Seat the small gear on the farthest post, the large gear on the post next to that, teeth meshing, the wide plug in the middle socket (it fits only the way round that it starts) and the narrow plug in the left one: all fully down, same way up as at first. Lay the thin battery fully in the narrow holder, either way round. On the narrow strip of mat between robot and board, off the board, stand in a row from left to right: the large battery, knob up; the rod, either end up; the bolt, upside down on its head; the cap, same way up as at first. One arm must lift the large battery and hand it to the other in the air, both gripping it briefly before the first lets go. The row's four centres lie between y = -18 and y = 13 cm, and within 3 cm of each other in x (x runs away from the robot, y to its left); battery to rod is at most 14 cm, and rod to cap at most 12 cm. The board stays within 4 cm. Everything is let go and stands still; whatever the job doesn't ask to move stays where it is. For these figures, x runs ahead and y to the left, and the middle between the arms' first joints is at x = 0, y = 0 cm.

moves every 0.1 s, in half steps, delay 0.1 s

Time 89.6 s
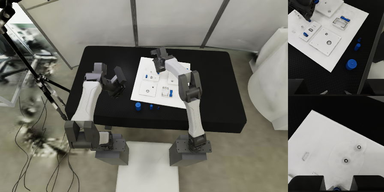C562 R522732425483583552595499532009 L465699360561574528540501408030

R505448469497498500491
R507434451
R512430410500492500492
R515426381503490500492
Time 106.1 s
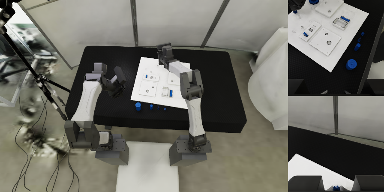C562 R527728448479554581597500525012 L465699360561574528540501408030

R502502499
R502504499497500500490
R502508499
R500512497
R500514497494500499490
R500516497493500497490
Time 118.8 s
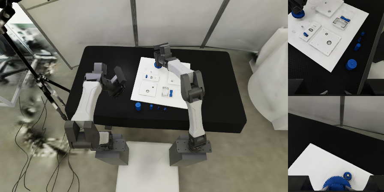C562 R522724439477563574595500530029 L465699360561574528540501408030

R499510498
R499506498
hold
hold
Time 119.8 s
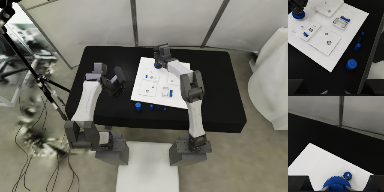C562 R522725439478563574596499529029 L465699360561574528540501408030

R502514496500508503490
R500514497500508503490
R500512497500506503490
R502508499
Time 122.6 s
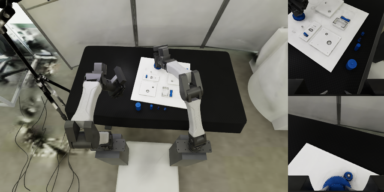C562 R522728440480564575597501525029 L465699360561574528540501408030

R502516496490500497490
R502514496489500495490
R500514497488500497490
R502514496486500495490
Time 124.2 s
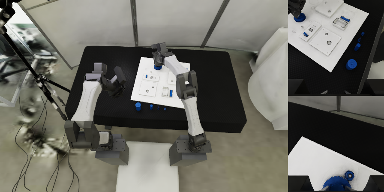C562 R522731441484576563597500525029 L465699360561574528540501408030

R500500503501500502516
R500500503501500502516
R500500503501500502516
hold
hold
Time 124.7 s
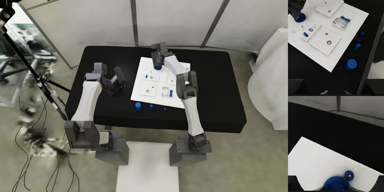C562 R522731441484576563597500525045 L465699360561574528540501408030

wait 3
R502496499
R502492496500500500500
R509480489
R517466483500502500500
R542454470500510500500
R562436460502516499500
R606432453503528500500
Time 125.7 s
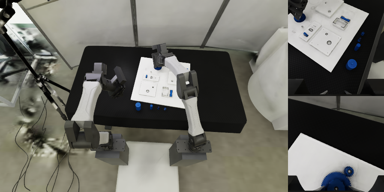C562 R525732436486578560597500523045 L465699360561574528540501408030

R637428458508536501500
R661428460513544501500
R671428468517548500500
R661432470519546499500
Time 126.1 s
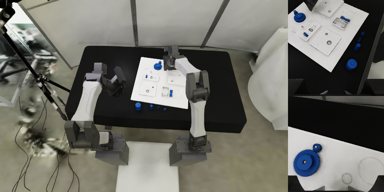C562 R549729426498581559600500503045 L465699360561574528540501408030

R649436471518542497500
R617442477516532498500
R593448482514522499500
R556452489513512498500
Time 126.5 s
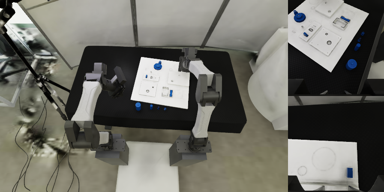C562 R571726421511579560599500483045 L465699360561574528540501408030

R530456493513504498500
R509458499510500497500
R503458500510500497500
R502458503510498497500
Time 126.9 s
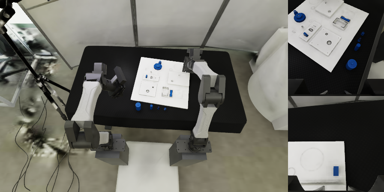C562 R575726420512579560598500480045 L465699360561574528540501408030

R502458503510498497500
R502458503510498497500
R502458503510500497500
R502462503510500497500
R504474502506500498500
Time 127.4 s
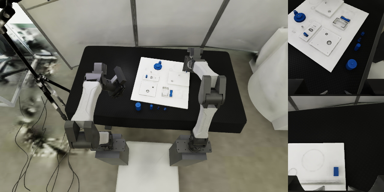C562 R575721420512577563598500480045 L465699360561574528540501408030

R502492499
R502508496
R502512496
R502512496
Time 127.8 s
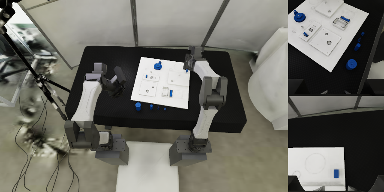C562 R575719421513575565598501480045 L465699360561574528540501408030

R501512494
R501510494
R499512496
R500510497
R500510497
R499510496
R499510496
R500510497
R500508497
R499508498
R500506500
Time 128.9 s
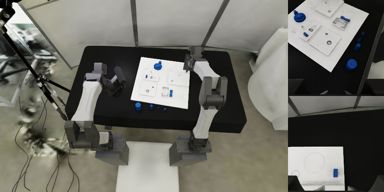C562 R575720420513576564598500480045 L465699360561574528540501408030

hold
hold
hold
R500496503
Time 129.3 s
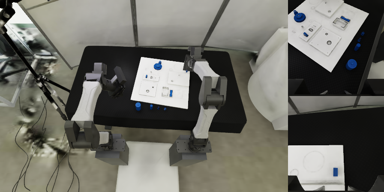C562 R575720420513576563598500480045 L465699360561574528540501408030

R500496503
R501502504503500500482
R500506507500500500482
R503516515501500502493
R505524524503500500508
R505524534
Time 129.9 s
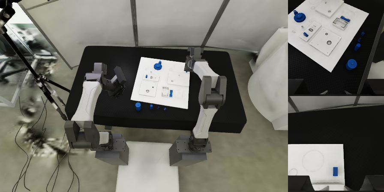C562 R575724420513578561598499480027 L465699360561574528540501408030

R504518544510500500500
R505508551513500501500
R506502553514500499500
R505496548514500499500
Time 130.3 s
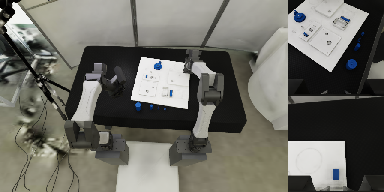C562 R575731423513579560598499480026 L465699360561574528540501408030

R506494543513500501500
R507490537513500501500
R506488535512500499500
R505486531510500500500
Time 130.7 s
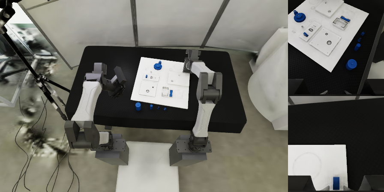C562 R576733425513579560598499480026 L465699360561574528540501408030

R504484529510500500500
R503484525510500500500
R502484520510500500500
R502484520510500500500
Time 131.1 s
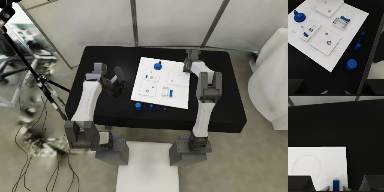C562 R576733426513578561598499480026 L465699360561574528540501408030

R502484520510500500500
R502484520508500501500
R502486516508500501500
R502488513506500501500
R499494508
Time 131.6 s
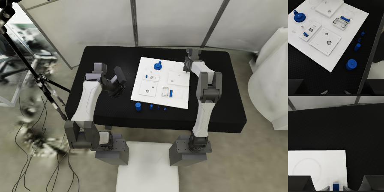C562 R576732428514576563598500480026 L465699360561574528540501408030

R498496504
hold
R497502500
R498504497
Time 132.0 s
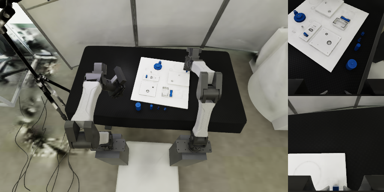C562 R576731429514576564598500480026 L465699360561574528540501408030

R498504497
R499502498
R499504498
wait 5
R500498497500500500474
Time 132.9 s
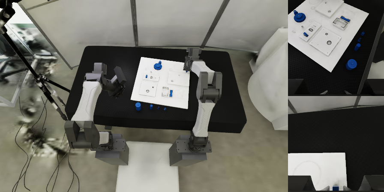C562 R576731429514576564598500480026 L465699360561574528540501408030

R500500497500500500474
R499498498500500500487
R499500498500500500492
R500498497500500500492
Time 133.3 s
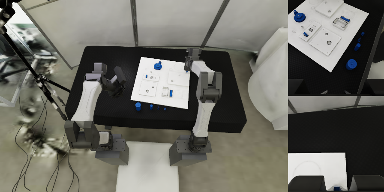C562 R576731429513576564598500480009 L465699360561574528540501408030

R500500497500500500492
R502496499
R500492500
R497476500
R492458499
R474440494
R459426490500500497492
R416426479498500494492
